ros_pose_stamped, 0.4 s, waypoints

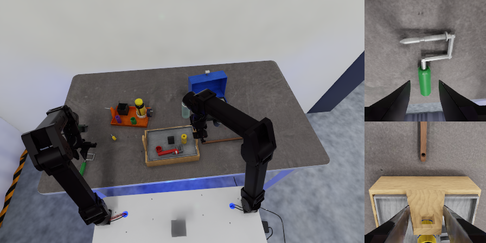R 304 -111 114, -2 5 -100, -100 -6 2, 40. L 254 431 50, -40 4 -92, -11 -99 1, 33. Camera -127 -16 881, 55 -4 -83, -8 -100 -1
right_pose: {position: {x: 0.3043, y: -0.1109, z: 0.1143}, orientation: {x: -0.727, y: 0.686, z: 0.024, w: 0.012}}
right_gripper: {position: 0.0403}
left_pose: {position: {x: 0.2544, y: 0.4311, z: 0.0503}, orientation: {x: -0.977, y: 0.054, z: 0.205, w: 0.008}}
left_gripper: {position: 0.0331}

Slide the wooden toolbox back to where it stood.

right_pose: {position: {x: 0.3085, y: -0.1184, z: 0.1142}, orientation: {x: -0.721, y: 0.693, z: 0.000, w: 0.004}}
right_gripper: {position: 0.0000}
left_pose: {position: {x: 0.2543, y: 0.4305, z: 0.0498}, orientation: {x: -0.977, y: 0.054, z: 0.206, w: 0.011}}
left_gripper: {position: 0.0345}
